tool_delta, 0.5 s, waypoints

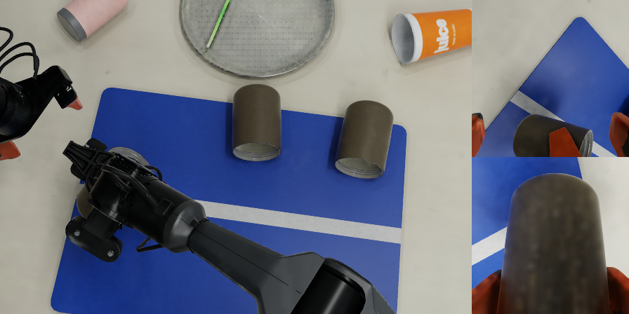R -162 893 327, -17 91 39, -82 -35 45, 75. L -259 817 377, 22 95 23, 81 -31 51, 99. Camera 993, 0 93 37, 100 0 0

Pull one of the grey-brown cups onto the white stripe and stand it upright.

R505509497501470460485 L501497500501499501501
